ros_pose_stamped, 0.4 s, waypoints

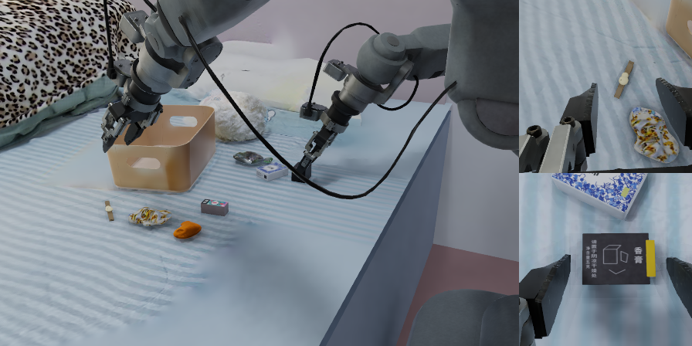R 363 -100 27, 48 1 -87, 2 -100 0, 68. L 583 253 166, 61 -17 -77, -26 -97 0, 41. Camera -35 964 499, 40 -83 -39, -90 -43 0
right_pose: {position: {x: 0.3629, y: -0.0998, z: 0.0270}, orientation: {x: -0.968, y: -0.010, z: -0.250, w: 0.004}}
right_gripper: {position: 0.0677}
left_pose: {position: {x: 0.5829, y: 0.2525, z: 0.1658}, orientation: {x: 0.933, y: -0.124, z: 0.336, w: 0.047}}
left_gripper: {position: 0.0414}

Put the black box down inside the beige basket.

right_pose: {position: {x: 0.3664, y: -0.0976, z: 0.0209}, orientation: {x: -0.968, y: -0.006, z: -0.251, w: 0.004}}
right_gripper: {position: 0.0595}
left_pose: {position: {x: 0.5828, y: 0.2523, z: 0.1656}, orientation: {x: 0.933, y: -0.124, z: 0.335, w: 0.047}}
left_gripper: {position: 0.0429}
